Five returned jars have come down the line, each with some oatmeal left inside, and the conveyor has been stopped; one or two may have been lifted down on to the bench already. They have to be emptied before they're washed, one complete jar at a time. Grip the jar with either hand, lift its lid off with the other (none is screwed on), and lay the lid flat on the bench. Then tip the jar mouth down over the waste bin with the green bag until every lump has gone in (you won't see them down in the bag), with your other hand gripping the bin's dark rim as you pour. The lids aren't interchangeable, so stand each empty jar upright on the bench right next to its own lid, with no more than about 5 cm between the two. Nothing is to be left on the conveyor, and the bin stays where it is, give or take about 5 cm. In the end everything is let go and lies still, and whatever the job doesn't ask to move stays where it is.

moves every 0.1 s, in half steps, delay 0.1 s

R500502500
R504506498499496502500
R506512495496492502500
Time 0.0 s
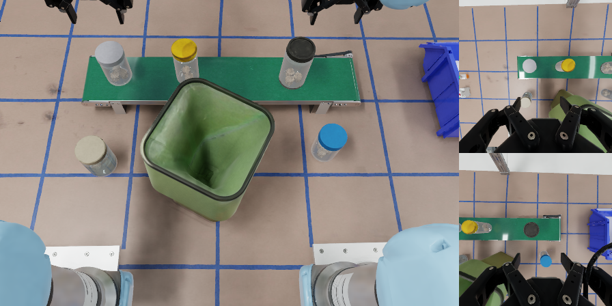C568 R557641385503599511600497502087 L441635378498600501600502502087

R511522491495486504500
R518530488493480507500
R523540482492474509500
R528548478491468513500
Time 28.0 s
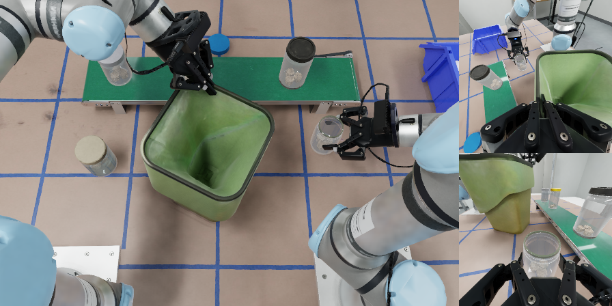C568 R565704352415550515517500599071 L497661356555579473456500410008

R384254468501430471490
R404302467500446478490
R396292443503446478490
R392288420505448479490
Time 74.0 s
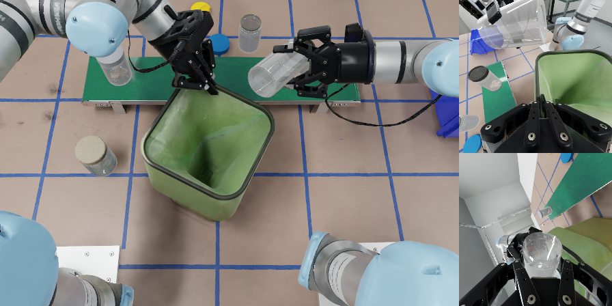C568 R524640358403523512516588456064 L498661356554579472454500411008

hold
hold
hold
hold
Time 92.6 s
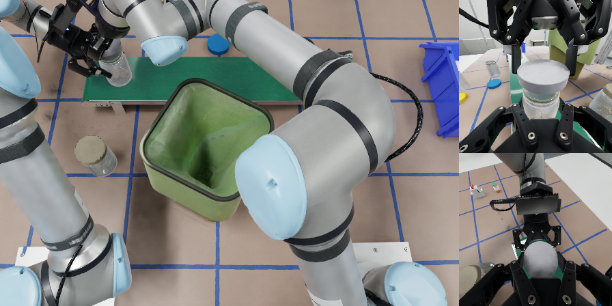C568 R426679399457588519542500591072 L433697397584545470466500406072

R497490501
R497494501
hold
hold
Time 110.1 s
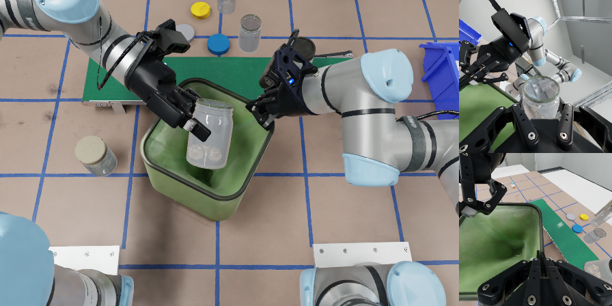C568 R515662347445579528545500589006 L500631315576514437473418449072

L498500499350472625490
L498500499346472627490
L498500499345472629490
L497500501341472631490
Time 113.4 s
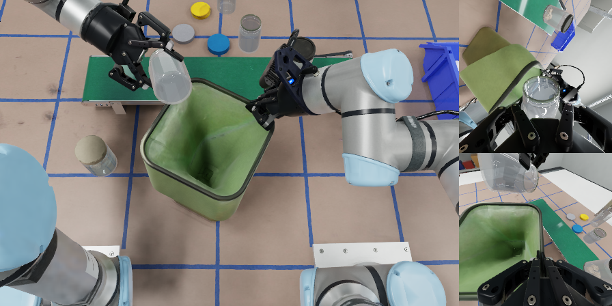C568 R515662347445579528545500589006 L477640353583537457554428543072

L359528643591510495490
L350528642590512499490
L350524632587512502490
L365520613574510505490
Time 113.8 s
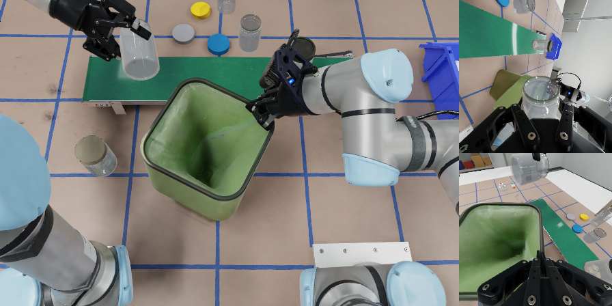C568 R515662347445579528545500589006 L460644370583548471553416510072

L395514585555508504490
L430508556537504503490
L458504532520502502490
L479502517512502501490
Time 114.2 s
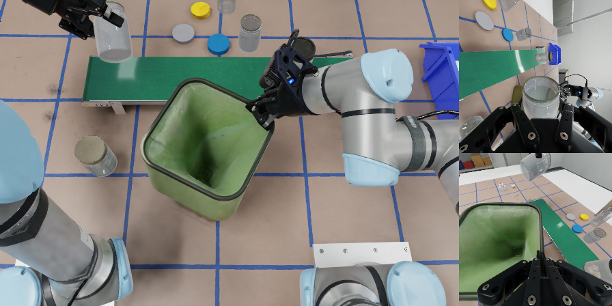C568 R515662347445579528545500589006 L447646381581556481554417486072

L490502508
L495500504
hold
hold
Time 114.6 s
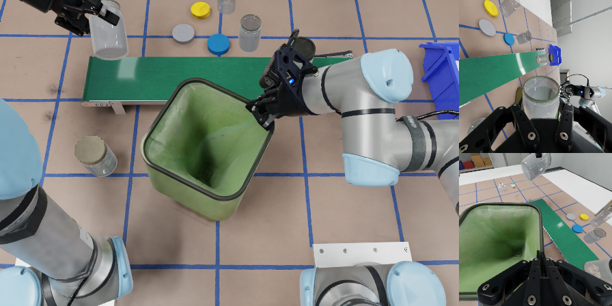C568 R515662347445579528545500589006 L445646383581556482554418483072

hold
L499506512503500499490
L497520539511502498490
L495542581524508497490
L493568634542512495490
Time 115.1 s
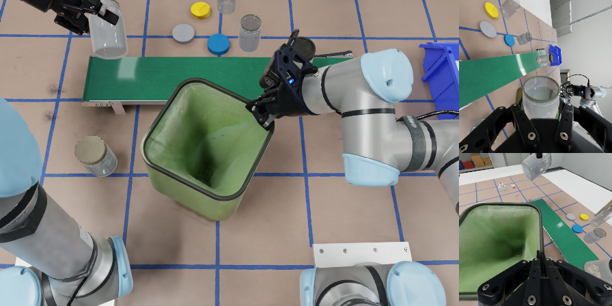C568 R515662347445579528545500589006 L444647385581557483554418481072

L496596682559518492490
L497624722577524490490
L500604683563520493490
L506622699572524491490
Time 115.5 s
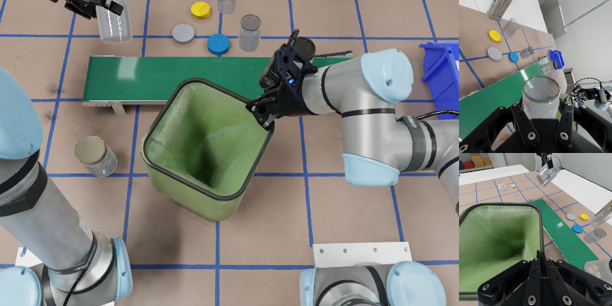C568 R515662347445579528545500589006 L443657404581558491550423460072

L513642709581528493490
L513616667565522494490
L523638681576526492490
L530656684583528492490
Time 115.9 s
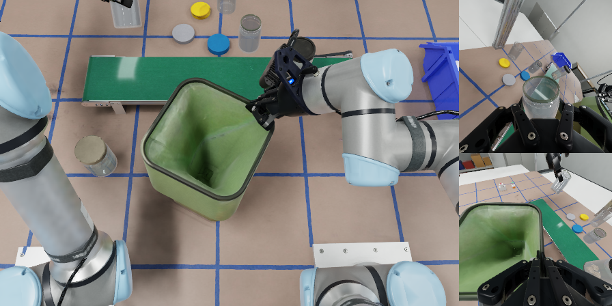C568 R515662347445579528545500589006 L444672428582557500542438434072

L540676688591532492490
L535642646572526494490
L541646633574526495490
L545642614571526496490
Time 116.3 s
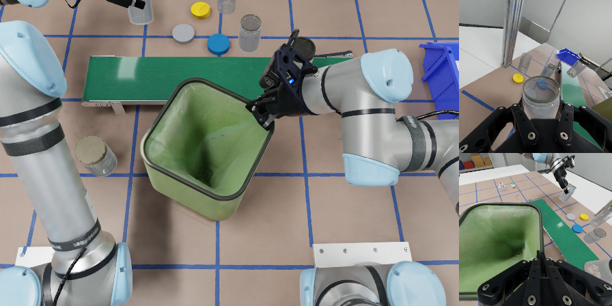C568 R515662347445579528545500589006 L447691449585553509532463413072

L546640602569524495490
L546628585564522496490
L538600561549518495490
L528568537534512497490
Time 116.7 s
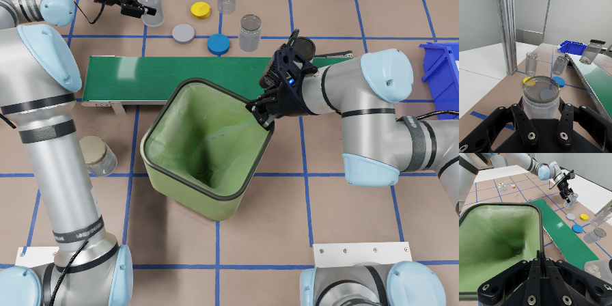C568 R515662347445579528545500589006 L452707462587548514522489403072

L518540520518508498490
L512520508510504500490
L508508503
L506504502
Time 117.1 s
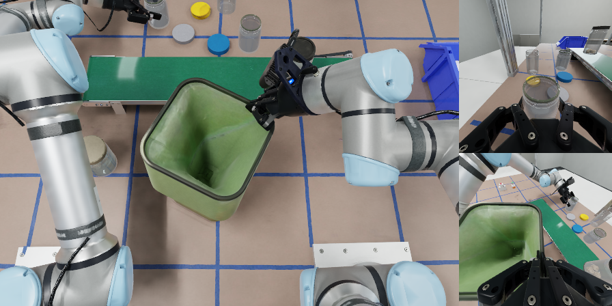C568 R515662347445579528545500589006 L454713465587546516518499402072

L504502501
L504500501
hold
hold
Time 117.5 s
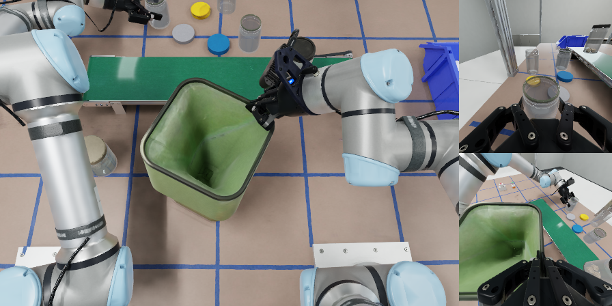C568 R515662347445579528545500589006 L454714465587546516518500402072

R500500500500500500540 L501498498498500499516
R500500500500500500540 L498498499498500499516
R501498498500500500540 L498498499498500499516
R503496499500500500540 L496496499500500500516
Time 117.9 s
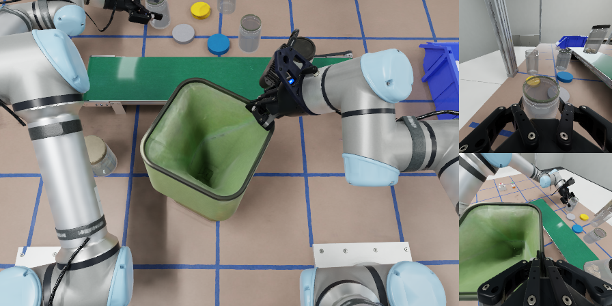C568 R515662347445579528545500589010 L455713465588545516518500402072

R504488498500500500540 L488488499500500500514
R507478497500500500540 L482478497
R507468497500502500540 L475468497
R507462497500500500540 L471460497
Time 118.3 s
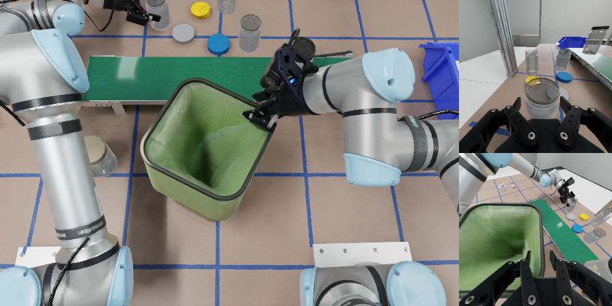C568 R515661347445579528545500589048 L454713465588545516518499402087

R508460496500500500537 L469458496
R508460496500500500524 L467458494
R508462496500500500509 L470460494
R507470497 L476470496
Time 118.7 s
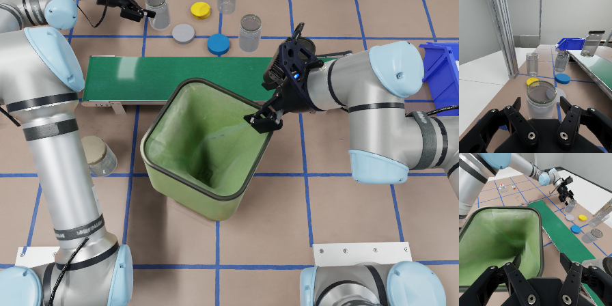C568 R516657347445579528546500589086 L451708465588545516518499402087

R504480498 L485480497
R503488499 L490488498
R502494501 L494494498
R500496500 L496496499
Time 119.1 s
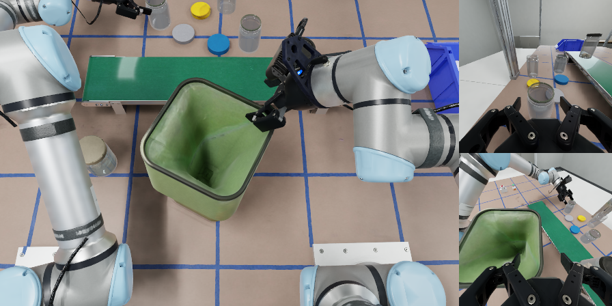C568 R517654346445579528546500589087 L449705464588545516518499402087

L496498499
hold
hold
hold
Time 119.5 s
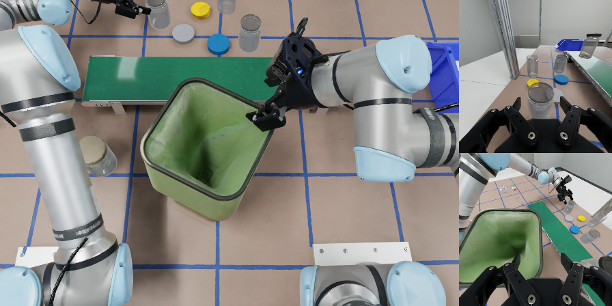C568 R517654346445579528546500589087 L448705464588545516518499402087

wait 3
L491500496
L464500482501498503500
L424498459500496507500
L376498426499494509500
L333496387498494513500
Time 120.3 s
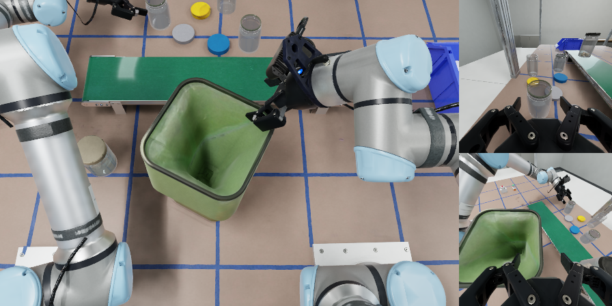C568 R517654346445579528546500589087 L444705462587546517519500402087

L302494340497494515500
L340496362496496512500
L333494323496496512500
L334494283496496509500
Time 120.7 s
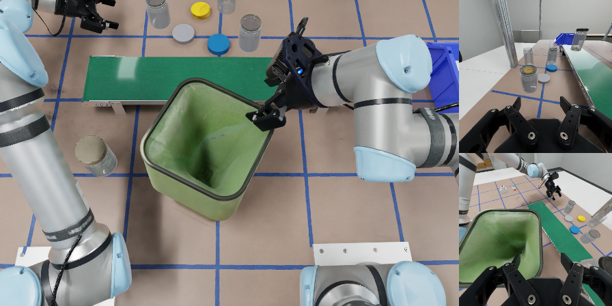C568 R517654346445579528546500589087 L423704447584551518521500402087

L371496318495498507500
L373496273495498507500
L390496234
L419496280
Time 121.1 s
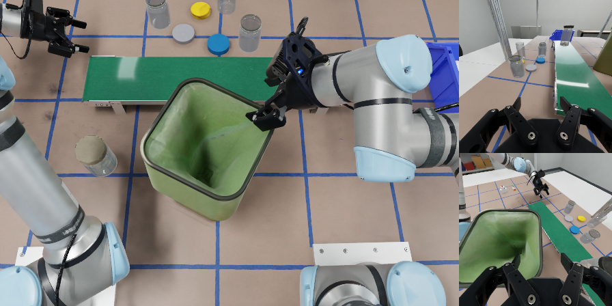C568 R517654346445579528546500589087 L405704423582555518522499403087

L436496244496502499500
L464494222498504496500
L481496275499504494500
L505496255500504493500
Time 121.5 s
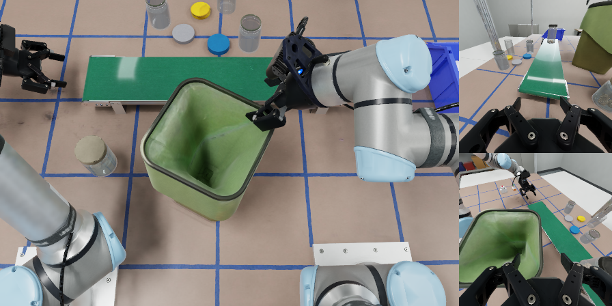C568 R517654346445579528546500589087 L396703393581555517522498402087

L531496251502504490500
L556496244503506485500
L551496300504504488500
L564498316505504486500
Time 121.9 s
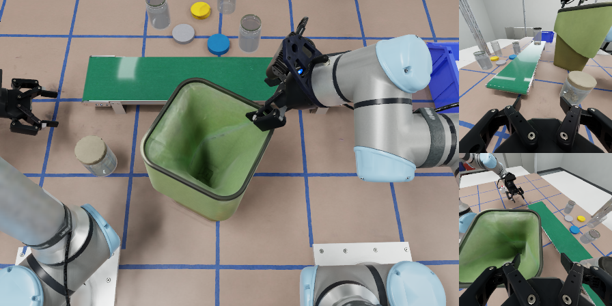C568 R517654346445579528546500589087 L398702364584552516520498402087

L571498342506504487500
L570498364506502487500
L560498393505502489500
L542500429503502492500
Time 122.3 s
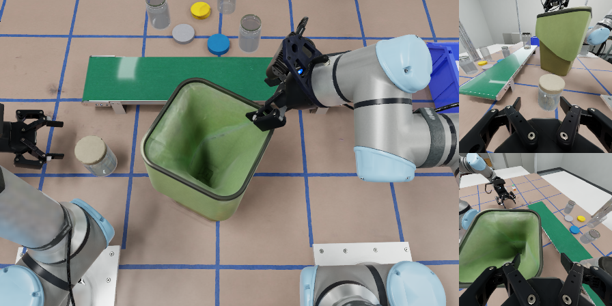C568 R517654346445579528546500589087 L406702343587548516518499402087

L526500459
L515500479
L507500490
L503500495
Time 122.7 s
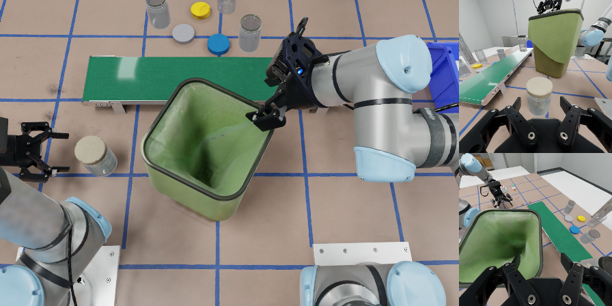C568 R517654346445579528546500589087 L410702337588545516518500402087

hold
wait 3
L514516507
L546550517
L582582523
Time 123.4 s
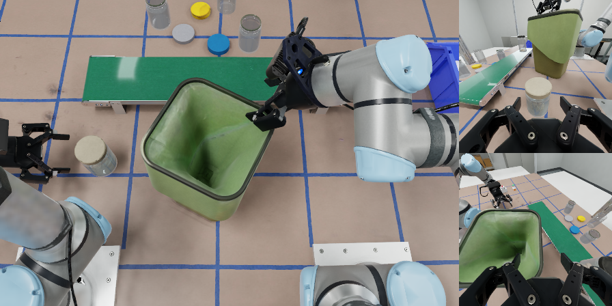C568 R517654346445579528546500589087 L410703336588545516518500402087

L593588521
L577570515
L553546508
L531524504
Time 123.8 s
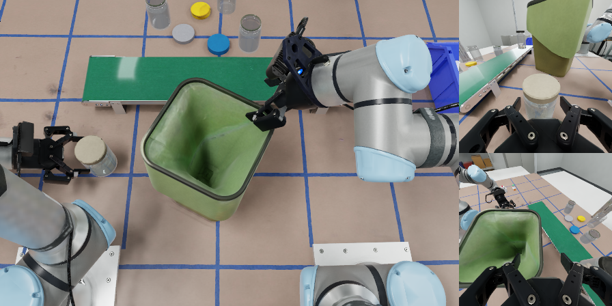C568 R517654346445579528546500589087 L420712339588545516518500402087

L516512501
L509506501
L504502501
hold
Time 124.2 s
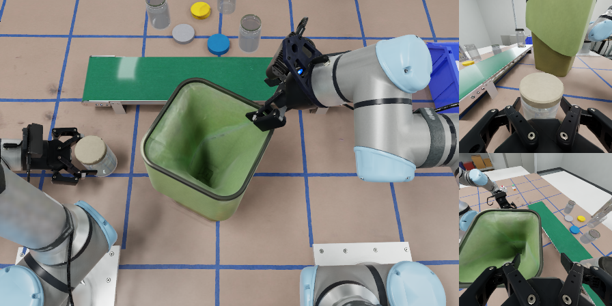C568 R517654346445579528546500589087 L422714339588545516518500402087

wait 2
R489496505
R459488513497492498500
R411478526495484494500
R351468536494476488500
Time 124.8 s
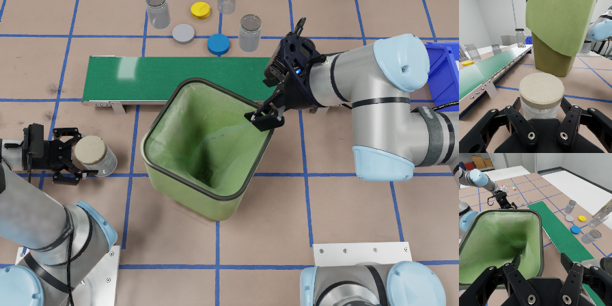C568 R515654347445579527545500589087 L423714339588545516518500402087

R291472538493468483500
R242482528494466481500
R285490519496472485500
R272502502497474486500
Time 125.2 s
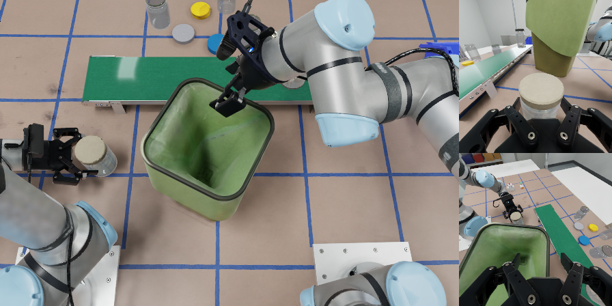C568 R494651351447583518534501594087 L423714339588545516518499402087

R285512487499476487500
R316514482500480490500
R363512483500486493500
R413508488501492496500
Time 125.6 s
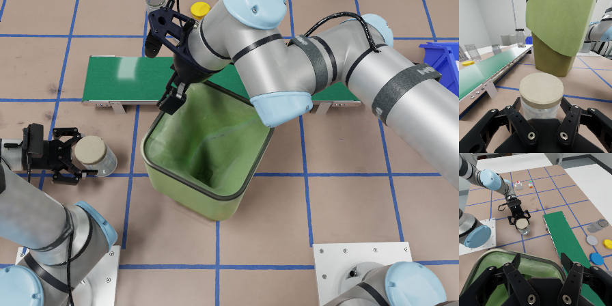C568 R469652350450586512524501597087 L422714339588545516518500402087

R453502494
R477500498
R490498500
R494498501
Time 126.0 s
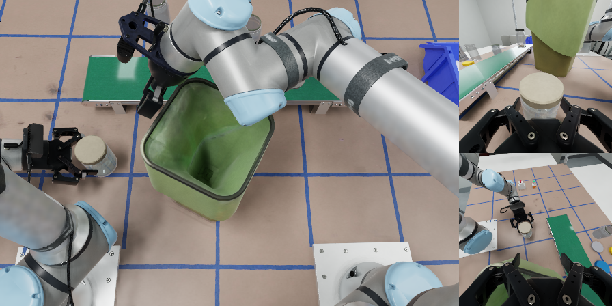C568 R461653349452587510522500598087 L422714339588545516518500402087

R496498502
hold
hold
hold
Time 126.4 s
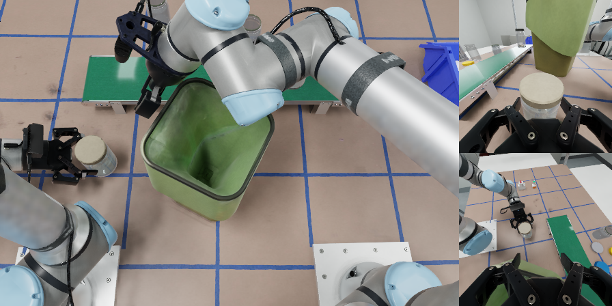C568 R460652349451587511522500598087 L422714339588545516518500402087

hold
R493506500501494498500
R469526503503482492500
R430556503504460483500
R390596497505438475500
R353634488507418469500
R329668474507402466500
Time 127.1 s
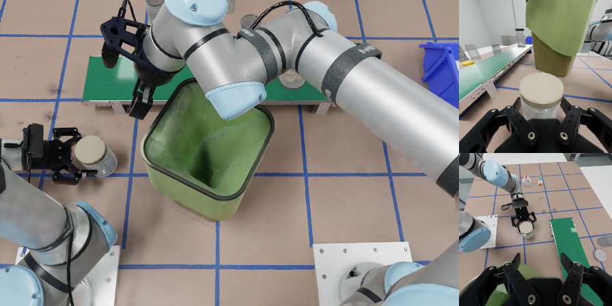C568 R453658349455589506508497600087 L422714339588545516518500402087

R318692457505394465500
R360656459504416473500
R372656450503420475500
R391644446502430480500
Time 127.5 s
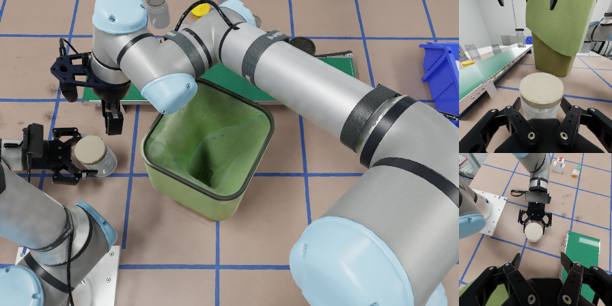C568 R433678346468595493469496595087 L422714339588545516518500402087

R414620452500442483500
R440588463499458487500
R464556475500474493500
R481530485501486496500
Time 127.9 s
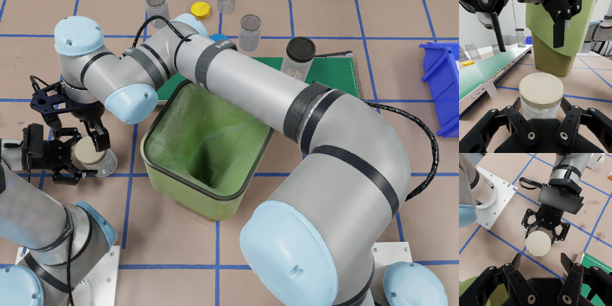C568 R422692341478597487446499584087 L422714339588545516518500402087

R491516492499494497500
R496508495
R499504497
hold
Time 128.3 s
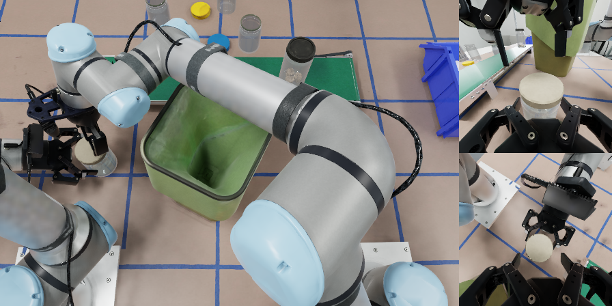C568 R421695340479597486443500582087 L422714339588545516518500402087

hold
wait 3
R493520495
R482560487
R476580481
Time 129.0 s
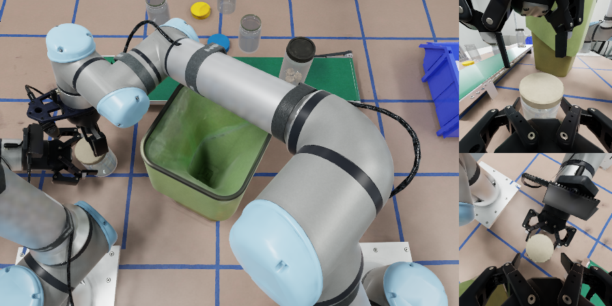C568 R420695339480597486443500582087 L422714339588545516518500402087

R480574484
R486554488
R493532493
R496518495
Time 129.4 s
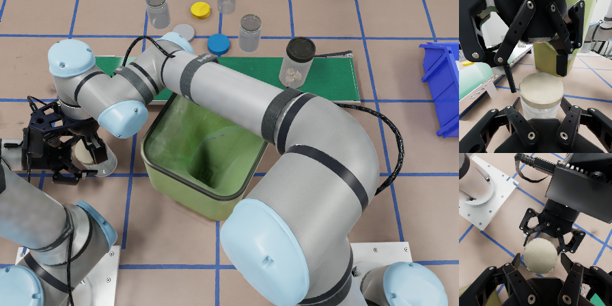C568 R418703338480597486443500582087 L422714339588545516518500402087

R499510497
R499506497
hold
hold
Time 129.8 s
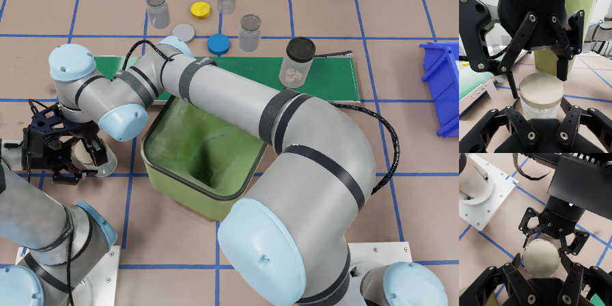C568 R418705337480597486443500582087 L422714339588545516518500402087

hold
hold
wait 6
R501496503502500501460 L500500500500498500460
R501496503502500501460 L500500500500498500460
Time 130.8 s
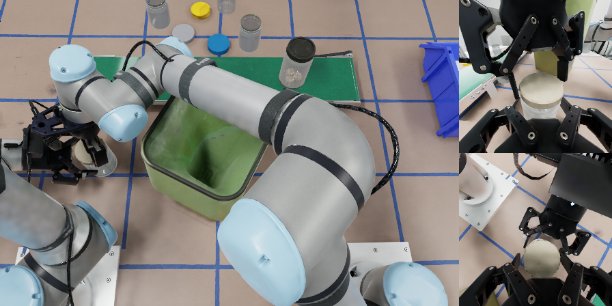C568 R418706337480597486443500582087 L422714339588545516518500402087

R499496502502500501460 L500500500500498500460
hold
R500500500500500500460 L499500502502500501460
R500502500500500500460 L499500502502500501460
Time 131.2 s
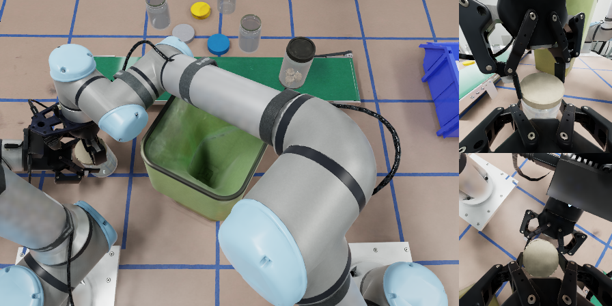C568 R418705337479597486443499582075 L423714339588545516518500402076

R501502498498500499460 L499500502502500501460
R501502498498500499460
R501482498
R501446498
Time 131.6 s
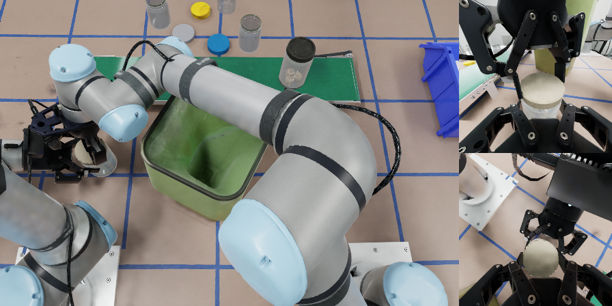C568 R418705337480597486443500582075 L423714339588545517519500402076

R501426498
R500430500
R499448502
R499468502
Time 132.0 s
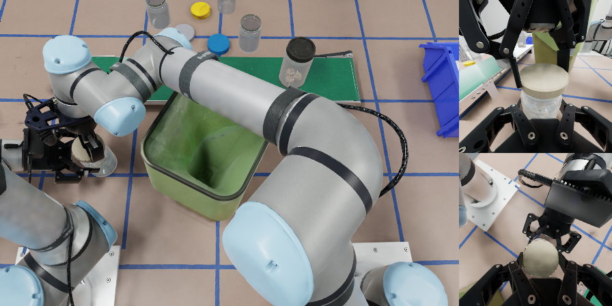C568 R418699337480597485443501582075 L423714339588545517518500402076

R499482502
R499490502
R499494502
hold
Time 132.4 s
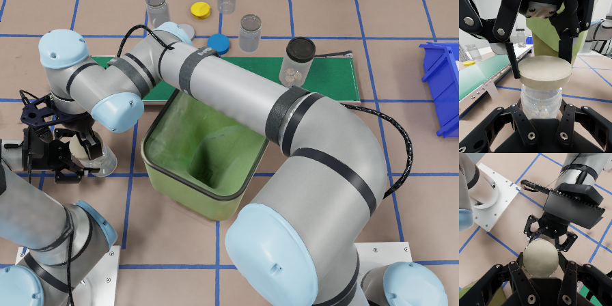C568 R418696337480597485443501582075 L423714339588545517518500402076

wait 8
R499502504
R500500522501508498490
R497496549501520498490
R497492585504534498490
